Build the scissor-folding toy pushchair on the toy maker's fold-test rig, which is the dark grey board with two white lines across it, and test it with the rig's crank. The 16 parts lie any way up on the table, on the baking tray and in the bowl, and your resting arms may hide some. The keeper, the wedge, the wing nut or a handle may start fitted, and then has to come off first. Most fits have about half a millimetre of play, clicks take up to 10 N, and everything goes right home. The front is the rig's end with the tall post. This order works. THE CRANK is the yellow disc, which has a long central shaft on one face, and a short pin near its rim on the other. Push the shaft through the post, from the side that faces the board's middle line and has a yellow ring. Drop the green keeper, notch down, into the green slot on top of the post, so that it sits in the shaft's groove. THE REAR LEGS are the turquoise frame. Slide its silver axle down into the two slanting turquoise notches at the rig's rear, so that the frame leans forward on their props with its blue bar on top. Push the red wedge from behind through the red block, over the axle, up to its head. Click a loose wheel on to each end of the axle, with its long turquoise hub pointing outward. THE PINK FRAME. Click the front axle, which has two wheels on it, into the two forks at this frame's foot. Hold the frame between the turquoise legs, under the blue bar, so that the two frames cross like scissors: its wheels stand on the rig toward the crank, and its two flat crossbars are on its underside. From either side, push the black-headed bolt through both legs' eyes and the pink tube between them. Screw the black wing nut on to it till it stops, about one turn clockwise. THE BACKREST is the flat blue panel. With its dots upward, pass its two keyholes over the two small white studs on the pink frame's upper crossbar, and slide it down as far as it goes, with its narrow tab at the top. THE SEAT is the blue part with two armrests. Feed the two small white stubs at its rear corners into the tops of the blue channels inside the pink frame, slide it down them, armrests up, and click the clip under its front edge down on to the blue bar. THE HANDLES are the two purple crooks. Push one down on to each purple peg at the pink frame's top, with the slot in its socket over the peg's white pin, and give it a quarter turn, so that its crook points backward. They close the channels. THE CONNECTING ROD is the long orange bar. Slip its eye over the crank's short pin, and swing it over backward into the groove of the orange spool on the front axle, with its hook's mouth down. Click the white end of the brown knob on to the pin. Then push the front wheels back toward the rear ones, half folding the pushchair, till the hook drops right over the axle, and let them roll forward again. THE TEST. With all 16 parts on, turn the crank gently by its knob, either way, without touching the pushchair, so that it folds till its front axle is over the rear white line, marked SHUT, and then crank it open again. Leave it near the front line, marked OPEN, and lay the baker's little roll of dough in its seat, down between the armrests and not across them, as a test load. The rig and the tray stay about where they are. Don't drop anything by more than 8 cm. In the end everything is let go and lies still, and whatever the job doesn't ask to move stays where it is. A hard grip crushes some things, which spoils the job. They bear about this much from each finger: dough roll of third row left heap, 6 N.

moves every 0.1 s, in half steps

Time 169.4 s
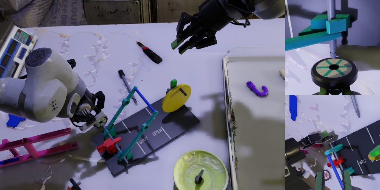C550 R513642408429570496570571500023e586559299 L446699390520597514419524447018e402559302

L504502502
L502502504
L502500504
L499498506
L499496506
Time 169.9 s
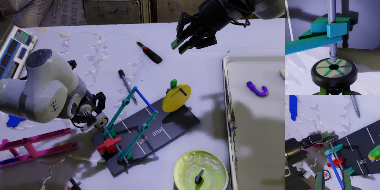C550 R513642408429570496570571500023e586559299 L446699389520597513419524447018e402560302

L499496506
L500498504
hold
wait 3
L500498496
L503498492
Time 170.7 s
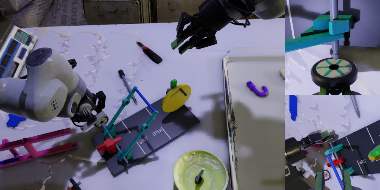C550 R513642408429570496570571500023e586559299 L446699390520597513419524447018e402560302

L503496490
L504496486
L502498486
L500498486
L498500486
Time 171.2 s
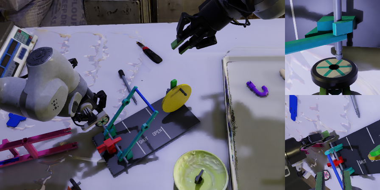C550 R513642408429570496570571500023e586559299 L447698390521597514418525448018e402560302

L498500486
L498500486
L498500486
L498500486
L497498490
L497496494
L496496500
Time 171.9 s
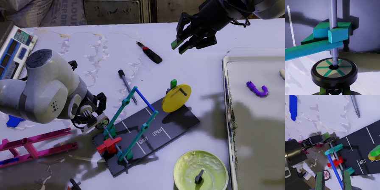C550 R513642408429570496570571500023e586559299 L447699388521597512419524447018e401559302

L498494502
L498494502
L498494502
L498496500
hold
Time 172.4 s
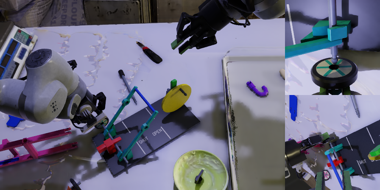C550 R513642408429570496570571500023e586559299 L447698388520597513418524448018e402559301

hold
hold
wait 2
L507502495
L512502487
L514502482
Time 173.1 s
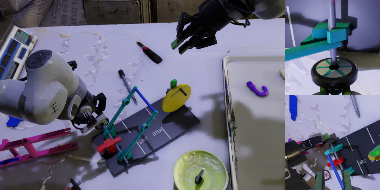C550 R513642408429570496570571500023e586559299 L447699387520597514418525448018e402558301

L517500478
L517498476
L522500468
L527504461
L529508455494500499490
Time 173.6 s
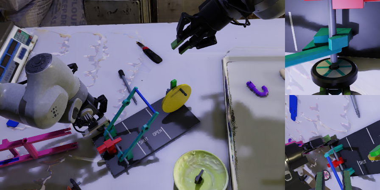C550 R513642408429570496570571500023e586559299 L449699385521597514419526448018e403558301

L532508453492502499490
L531508461492502499490
L526508467492500499490
L528510467492500499490
L528512469492500499490
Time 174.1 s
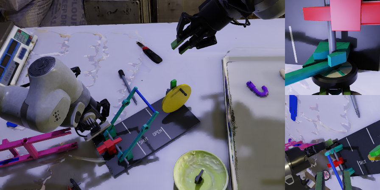C550 R513642408429570496570571500023e586559299 L451699382521597513418525448018e404557300

L528512469492502499490
L528512469492502499490
L528512469492502499490
L521508478494502499490
L516504486496500500490
L511502491
L509498495498500500490
L504496500
L502494504500500500490
L499492510502498500490
L494490513
L494492513
L495492511
L497492512
L495492511
L495492511
L495492511
L497492512
L497492512
L495494511
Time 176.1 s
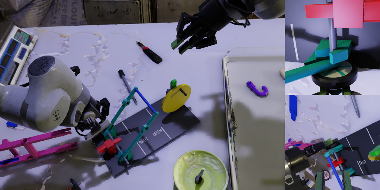C550 R513642408429570496570571500023e586559299 L451699383521597514419525447018e404557300

L495494509
L495496507
L493496507
L493496507
L493496507
L497498506
L500500504
L500500504500500500516
L500500504500500500516
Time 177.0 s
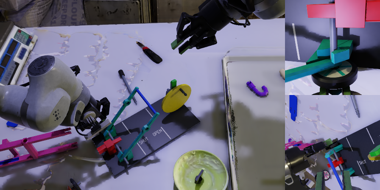C550 R513642408429570496570571500023e586559299 L451698383521597514419526447021e404557300

L500500504500500500516
L500500502500500500509
L507506493
L510510487
L510510487
L510510487
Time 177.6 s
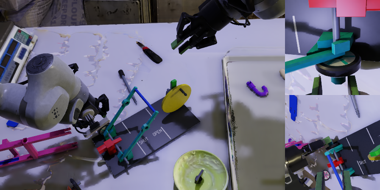C550 R513642408429570496570571500023e586559299 L450698384521597515419526447034e404556299

L509508489
L509506493
L506504497
L498482496
L493460495
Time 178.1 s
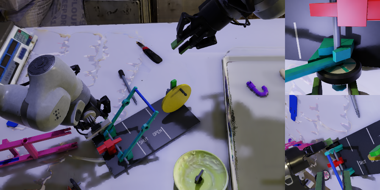C550 R513642408429570496570571500023e586559299 L452697383522597514419526447034e404556299

L483440492
L469428486
L463446486
L465468486501502506500
L475488489501502506500
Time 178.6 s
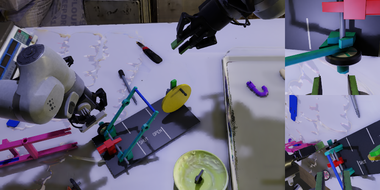C550 R513642408429570496570571500023e586559299 L450688382524596514420528446034e403553291

L483494492501502506500
L486494496
L484492500
L484492502
L486494500
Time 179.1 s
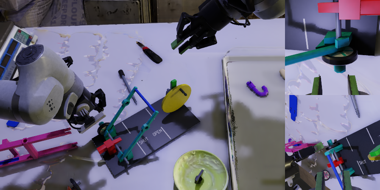C550 R513642408429570496570571500023e586559299 L449688382522596514419527447034e404552290

L490498499
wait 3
L504500502
L504500502
L504500502
L504500502
L504500502
L504500502
L504500502
L504500502
L504500502
L504500502
L504500502
L504500502
L504500502
R526494499503498494500 L508474501498500498508
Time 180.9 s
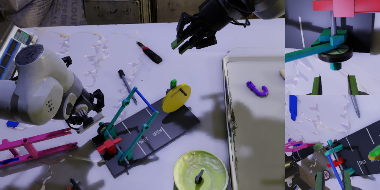C550 R513642408429571496571571500023e586559299 L448687381521597515419525447034e405551288

R553486498505494491500 L512448499498500496508
R591476495508490483500 L527412493497498494507
R620464490513486479500 L536388488495494493500
R639456486515484478500 L557388479491492493500
R645454483517480476500 L576398473487490492500
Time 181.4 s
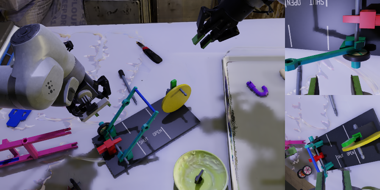C550 R531638408439579496579561507023e588556295 L458671379526596511421528445041e404548279

R643456481519478476500 L599416467483486490500
R639458480519478476500 L615424467480484486500
R637460480519478476500 L623436464478482485500
R637462480517476476500 L625442464476482483500
R619466482514478480500 L631454465476482485500
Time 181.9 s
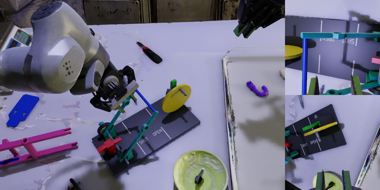C550 R558630407453588499587546520023e590552289 L481659371534594502428528436041e406547277

R600470486514480484500 L635460464473484487500
R560482489509484491500 L637468464473484489500
R529492489507488495500 L637476468473484491500e538504551
R507498491504490498500 L632486471475484493500e550504554
R499502492502490500500 L632494475474484495500
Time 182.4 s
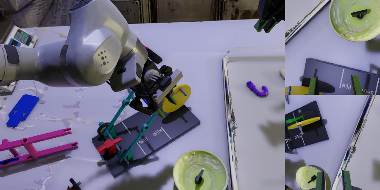C550 R569627406459591501588540525023e591550286 L509653362545589489435523428041e411547285

R499502492502490500500 L632500475474486495500
R499502492502490500500 L632504477474486497500
R499500494502492500500 L631510479478488501500
R498500496 L631514481480488502500
R498500496 L633518481480488502500
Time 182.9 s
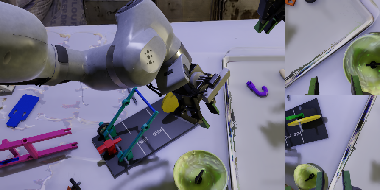C550 R569627405459591500587540529023e591550286 L535655353549584476439514422041e422551297

L635520482480488498500
L639528482481488494500
L641538480479490491500
L639550480479492491500
L639560480479492491500
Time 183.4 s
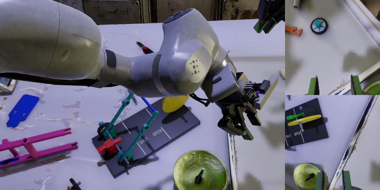C550 R568627405458591500587540530023e591550286 L558658346552580469441508420041e434557308

L637572484483494492500
L635582486485496492500
L626596489489498493500
L622606492489498493500
L605622496493498495500
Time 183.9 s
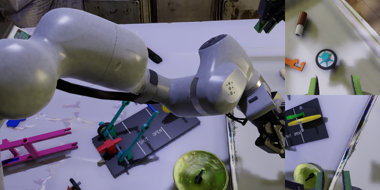C550 R569627405458591500587540530023e591550286 L584672338557572460441503420041e449574322

L593636501494498497500
L566632508
L545622511500498500500
L524584517
L512552520
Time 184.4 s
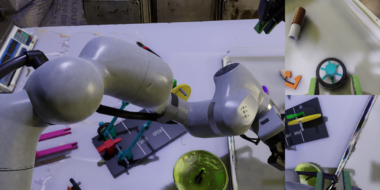C550 R568627405459591500587540530023e591550286 L594691336559568457441500419041e459591329

L504526521506500501500
L500516518508500501500
L498514514508500503500
L497516510508502503500
L497514508508500503500
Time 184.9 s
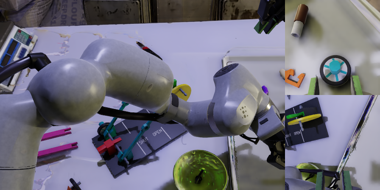C550 R568627405459591500587540530023e591550286 L594692338559569458441501419041e459593330

L499512506
L502510502
L502506498
L502504498
hold
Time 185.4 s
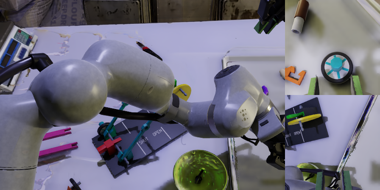C550 R568627405459591500587540530023e591550286 L594694338559570460441503419041e459593330

hold
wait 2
L511512491
L522526482498500500500
L533538474
L542544471
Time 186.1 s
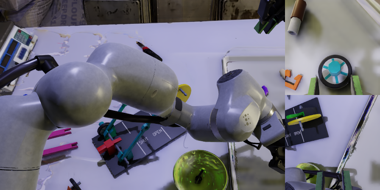C550 R569627405459591500587540530023e591550286 L596697336558570459441502419041e462595330

L543544475
L541540479
L527526489
L516514498
L507504505
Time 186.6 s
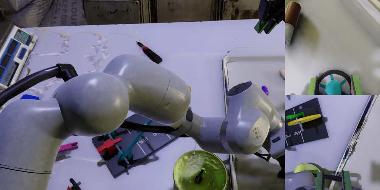C550 R569627405459591500587540530023e591550286 L602703332559570459441502419041e467601329

L501498506
L499496506
hold
hold
hold
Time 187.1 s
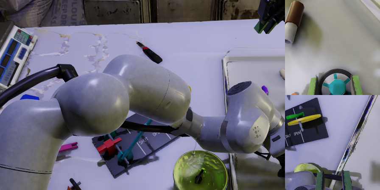C550 R569627405459591500587540530023e591550286 L602703333559570459442502419041e467601329

hold
hold
L498498498498502500460
L498498498498502500460
L498498498498502500460
L498500498498502500475
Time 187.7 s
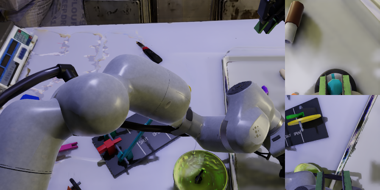C550 R569627405459591500587540530023e591550286 L602703333559570459442502419019e467601329

L498500498498502500481
L500500500498500500481
L500500500500500500481
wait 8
L500474500
L500448500
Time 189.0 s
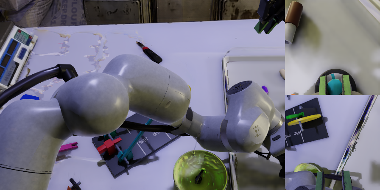C550 R569627405459591500587540530023e591550286 L602702333559569459441501419019e467600329

L494408499
L486378500502500504490
L446370500512504516490
L410374495521506525490
L366400490532508536490
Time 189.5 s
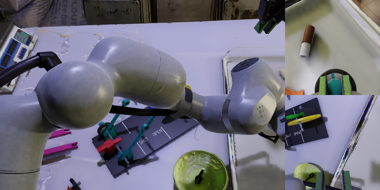C550 R569627405459591500587540529023e591550286 L603685334559570459440503420019e464591327

L338422489537508543490
L318448491543506547490
L307464495546506550490
L303478501548506550490
L302482503550504550490
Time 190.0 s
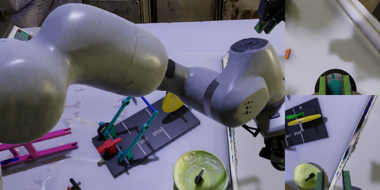C550 R569627405459591500587540529023e591550286 L575673333535590475433506426019e454562309

L306486507551504548490
L308488510553504547490
L308492510553504547490
L307496512553504547490
L309498514553504545490
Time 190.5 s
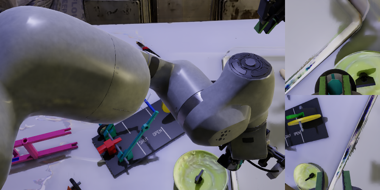C550 R569627405459591500587540529023e591550286 L545674333508600500426506433019e450548287

L313500514553504545490
L315504516551504542490
L319506515551506542490
L323512515550506540490
L329518514550506540490
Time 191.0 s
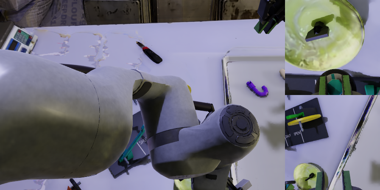C550 R569627405459591500587540529023e591550286 L518678334484595525421503439019e449543270

L335526513548506538490e493492441
L342534512546506536490e497496473
L356550507542506533490
L373566503537506529490
L405588501526504521490
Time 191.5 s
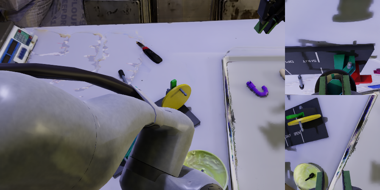C550 R569627405459591500587540529023e591550286 L487687337464575556417501445019e449543271

L432608500514500514490
L452590511503498508490
L463566522498496504490
L479534524
L491508523
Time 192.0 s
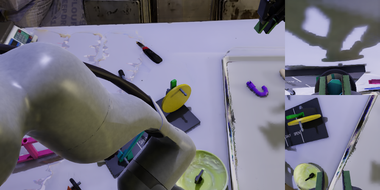C550 R569627405459591500587540529023e591550286 L478701339460572558417498445019e449549292

L496492514
L497488508
L495490505
L493490505
L493490505
L496490504
L496490504
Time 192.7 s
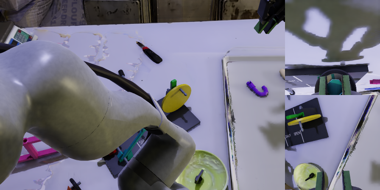C550 R569627405459591500587540529023e591550286 L478701341460571558417499444019e449549293

L496492502
L496494500
L496498496
L497500494
L497502494
